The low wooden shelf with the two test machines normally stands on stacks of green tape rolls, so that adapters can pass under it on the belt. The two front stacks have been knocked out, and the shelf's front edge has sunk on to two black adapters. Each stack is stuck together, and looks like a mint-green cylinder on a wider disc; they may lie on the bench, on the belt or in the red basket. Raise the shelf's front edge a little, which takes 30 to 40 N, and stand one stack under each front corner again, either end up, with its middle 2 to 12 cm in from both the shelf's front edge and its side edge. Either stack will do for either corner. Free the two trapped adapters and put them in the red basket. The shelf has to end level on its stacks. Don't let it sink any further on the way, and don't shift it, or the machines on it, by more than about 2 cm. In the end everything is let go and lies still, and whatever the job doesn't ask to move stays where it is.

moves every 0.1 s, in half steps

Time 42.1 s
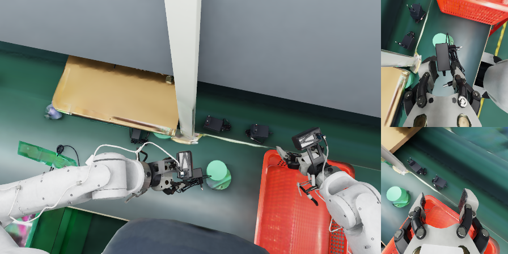C575 R578713298466558574591500541084e616663175 L503716268571570506508500400030e382674244

R650492542504516501500 L625488429500524498490e614588536
R645492541504516501500 L627488428500522498490
R640486544506516501500 L624492431500518500490
R606488534506512501500 L626492435500514498490
R575492523504508501500 L628494434498510498490
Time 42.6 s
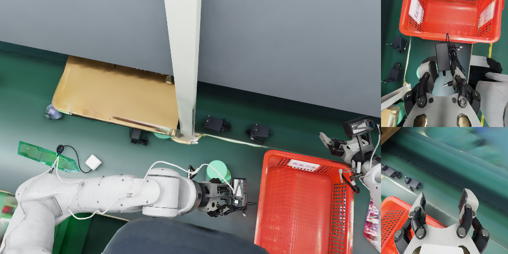C575 R609712306474555580595500531084e616665178 L535714251572569495493500400030e413690251

R535496512 L629498438498506500490
R513496506 L630498440
L628498443
L628498443
L626508445
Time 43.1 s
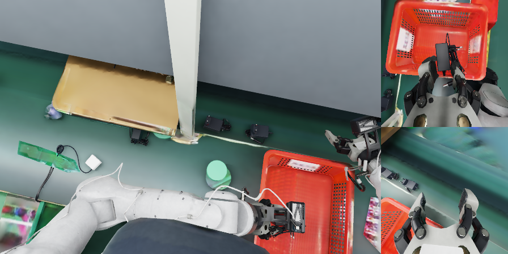C575 R612711307475554580595500530084e616666179 L567712237572569493491499400030e446693250

L625518447
L596554458
L568582472
L532614486
L513620492
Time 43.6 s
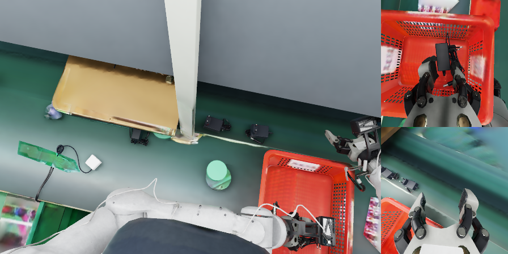C575 R612711307474554580595500530084e616666179 L586728230573568493491499400030e462691242

L499608496
L497584494
L499562494e505500495
L497552496e506498497
L498530500
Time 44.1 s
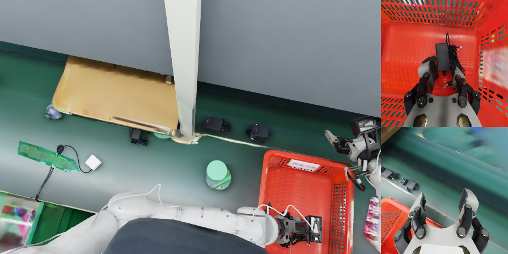C575 R612711307474554580595500530084e616666179 L587744229572569493491499400030e463692240

L498512498
L499502496
L499502496
L499502496
L499502496
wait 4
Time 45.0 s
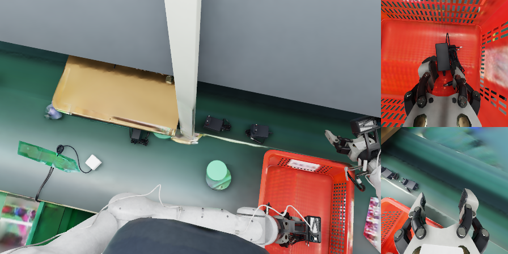C575 R612711307474554580595500530084e616666179 L586746229572569493491499400030e463692239

L500500500502500500522
L500500500500500500522
L500500500500500500518
hold
hold
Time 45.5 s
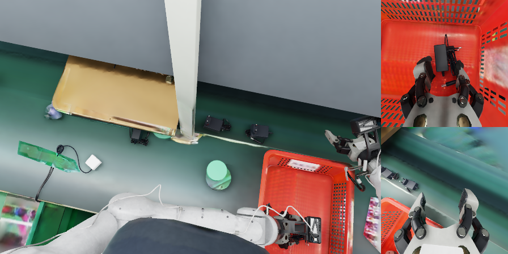C575 R612711307474554580595500530084e616666179 L586746229572569493491499400051e462692240

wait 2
L496474503
L492446503
L489410504
L483394507
L462396517501494496500
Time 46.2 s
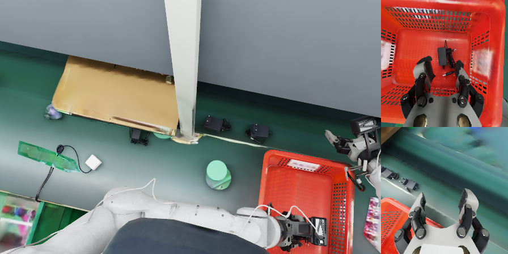C575 R612711307474554580595500530084e616666179 L583732229571570493491499400051e460691243

L440406527501488496500
L406438541502480498500
L389456552501476496500
L376480555501474496500
L374486555501472496500
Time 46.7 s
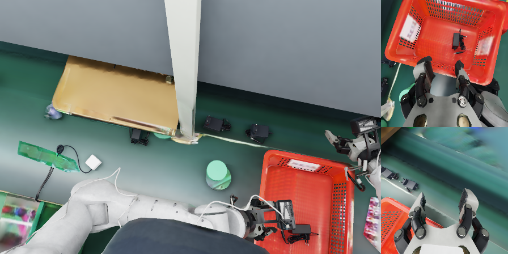C575 R612711307474554580595500530084e616666179 L557717242573568509512501401051e436695248

L376502559499466496540
L380512566501462494540
L387530571501458494535
L391542574501454496516
L401554573499452496506
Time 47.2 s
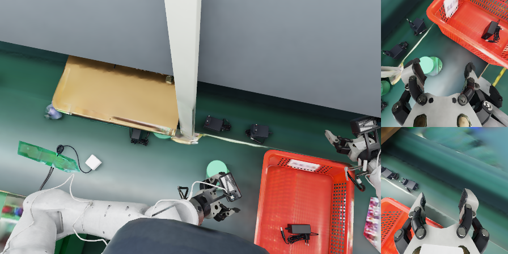C575 R612711307474554580595500530084e616666179 L529722261568563537548501412097e409695241

L409558571499452496500
L430550553500464498500
L451538535500476500500
L477518516500488500500
L491508506
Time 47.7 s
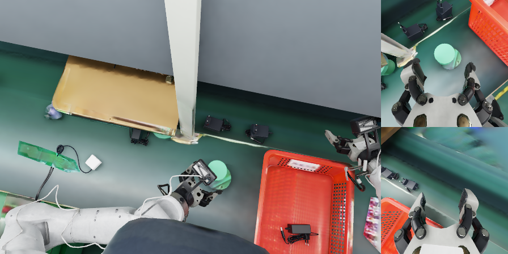C575 R612711307474554580595500530084e616666179 L517731270559562552567500425098e401695234

hold
hold
L510522512
L522546520
L529558525
L531558527
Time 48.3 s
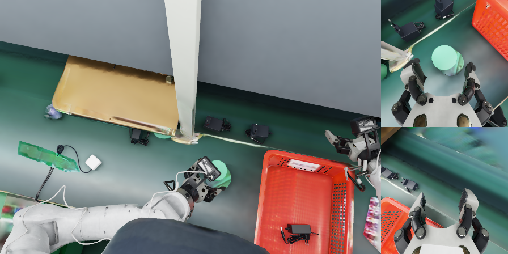C575 R612711307474554580595500530084e616666179 L521739274559561552567500425098e405697233

L529542525
L525526524
L515510516500500500460
L505502507500500500460
L500498502500500498464
